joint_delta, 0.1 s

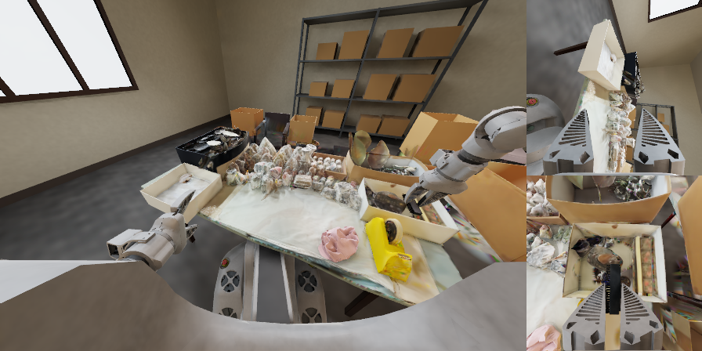R joints 74 -88 -166 -82 129 -64 -38, 186 -580 151, 23 -10 -97, -39 -92 0, 33. L joints 152 -17 -14 -163 -97 21 26, 108 266 198, 92 1 -39, 39 -2 92, 119. Base. Camera -234 23 587, 81 0 -58, 0 -100 -1

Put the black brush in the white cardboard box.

R491504506521472490538494 L500500500500500500500499 B500500500
